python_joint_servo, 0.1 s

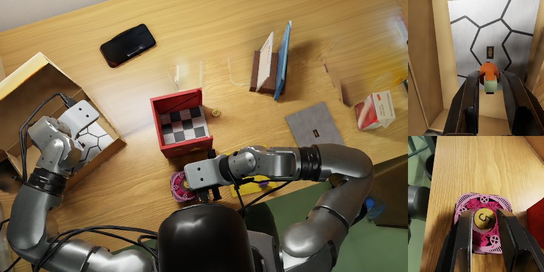R joints -58 -52 56 -39 54 42 24, 162 32 92, -10 77 -62, 99 13 0, 19. L joints -74 75 -62 1 -9 62 -71, 293 276 78, 10 4 -99, -79 -60 -10, 17. Camera 97 10 942, 19 -3 -98, -15 -99 0
right.servo_j([-1.017, -0.907, 0.981, -0.681, 0.938, 0.739, 0.419])
right.gripper.move(0.019)
left.servo_j([-1.299, 1.316, -1.084, 0.013, -0.164, 1.076, -1.242])
left.gripper.move(0.017)

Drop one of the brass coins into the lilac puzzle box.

right.servo_j([-1.044, -0.867, 0.999, -0.655, 0.917, 0.742, 0.433])
right.gripper.move(0.000)
left.gripper.move(0.000)
